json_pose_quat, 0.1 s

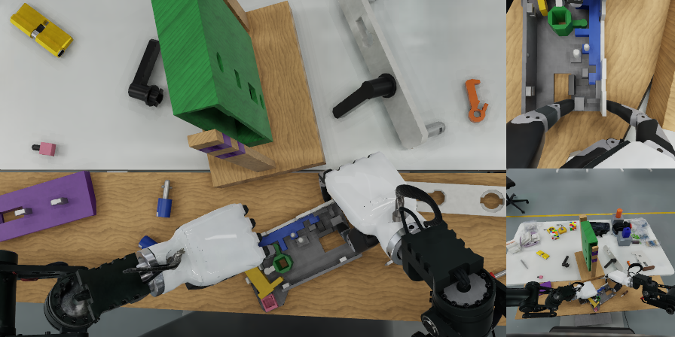R 321 -90 23, -22 37 -90, 85 53 1, 31, tips -3 110 204, -4 161 211, -13 120 143, -34 125 144, -52 130 146. L 237 15 22, -18 -14 -97, 54 -84 2, 22, tips 11 114 205, 12 157 210, 20 119 144, 41 125 145, 59 131 146. Camera 317 -162 859, 6 22 -97, 12 -97 -21
{"right": {"position": [0.321, -0.090, 0.023], "rotation": [0.191, -0.472, -0.854, -0.109], "gripper": 0.031, "thumb": [-0.003, 0.110, 0.204], "index": [-0.004, 0.161, 0.211], "middle": [-0.013, 0.120, 0.143], "ring": [-0.034, 0.125, 0.144], "little": [-0.052, 0.130, 0.146]}, "left": {"position": [0.237, 0.015, 0.022], "rotation": [0.041, 0.954, 0.278, -0.108], "gripper": 0.022, "thumb": [0.011, 0.114, 0.205], "index": [0.012, 0.157, 0.210], "middle": [0.020, 0.119, 0.144], "ring": [0.041, 0.125, 0.145], "little": [0.059, 0.131, 0.146]}}

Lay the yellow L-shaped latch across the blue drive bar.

{"right": {"rotation": [0.191, -0.472, -0.853, -0.109], "gripper": 0.000, "thumb": [-0.003, 0.109, 0.205], "index": [-0.004, 0.162, 0.211]}, "left": {"position": [0.241, 0.012, 0.024], "rotation": [-0.021, 0.955, 0.272, -0.119], "gripper": 0.029, "thumb": [0.011, 0.115, 0.205]}}
